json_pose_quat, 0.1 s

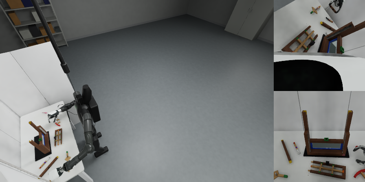R 410 -150 163, 24 85 -46, 67 20 72, 43, tips -61 120 175, -55 187 167, -41 122 106, -58 127 97, -85 124 93. L 486 450 108, 10 -50 -86, 99 3 10, 82, tips -4 100 190, -5 204 180, 5 124 115, 24 130 113, 45 130 116. Camera -29 1224 1692, -37 -59 -72, -84 53 0
{"right": {"position": [0.410, -0.150, 0.163], "rotation": [0.091, -0.373, -0.769, -0.511], "gripper": 0.043, "thumb": [-0.061, 0.120, 0.175], "index": [-0.055, 0.187, 0.167], "middle": [-0.041, 0.122, 0.106], "ring": [-0.058, 0.127, 0.097], "little": [-0.085, 0.124, 0.093]}, "left": {"position": [0.486, 0.450, 0.108], "rotation": [0.217, 0.682, 0.683, -0.146], "gripper": 0.082, "thumb": [-0.004, 0.100, 0.190], "index": [-0.005, 0.204, 0.180], "middle": [0.005, 0.124, 0.115], "ring": [0.024, 0.130, 0.113], "little": [0.045, 0.130, 0.116]}}

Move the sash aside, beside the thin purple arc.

{"right": {"position": [0.407, -0.127, 0.164], "rotation": [0.093, -0.338, -0.802, -0.484], "gripper": 0.050, "thumb": [-0.061, 0.121, 0.175], "index": [-0.055, 0.186, 0.167]}, "left": {"position": [0.484, 0.424, 0.125], "rotation": [0.216, 0.718, 0.648, -0.132], "gripper": 0.059}}
